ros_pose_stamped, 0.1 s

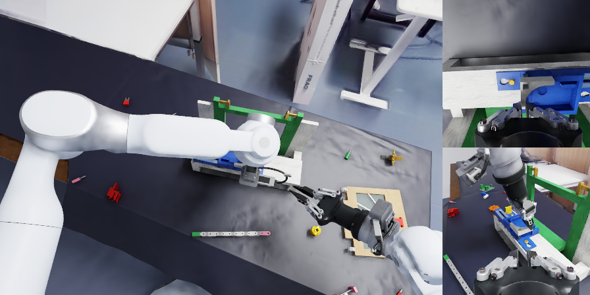R 469 -160 194, 37 78 -50, 90 -43 0, 15. L 566 -25 119, 34 3 -94, -8 100 1, 7. Camera 198 -45 898, 42 14 -90, 31 -95 0
right_pose: {position: {x: 0.4688, y: -0.1601, z: 0.1944}, orientation: {x: -0.732, y: -0.465, z: -0.422, w: 0.265}}
right_gripper: {position: 0.0149}
left_pose: {position: {x: 0.5664, y: -0.0251, z: 0.1192}, orientation: {x: -0.038, y: 0.984, z: 0.011, w: 0.175}}
left_gripper: {position: 0.0070}

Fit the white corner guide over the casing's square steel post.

right_pose: {position: {x: 0.4687, y: -0.1600, z: 0.1943}, orientation: {x: -0.732, y: -0.464, z: -0.422, w: 0.265}}
right_gripper: {position: 0.0147}
left_pose: {position: {x: 0.5656, y: -0.0234, z: 0.1126}, orientation: {x: -0.040, y: 0.984, z: 0.010, w: 0.173}}
left_gripper: {position: 0.0000}
